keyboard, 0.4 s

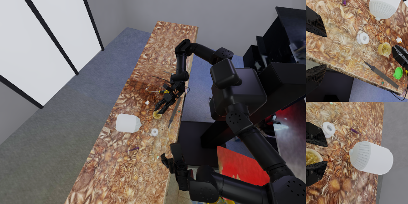R 29 899 477, -67 52 -52, -43 30 85, 33. L 102 851 172, -11 82 56, 98 0 19, 63. Camera 984, 0 85 53, 100 0 0

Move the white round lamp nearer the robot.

R> a65 f7 s44 k10 e13 z5
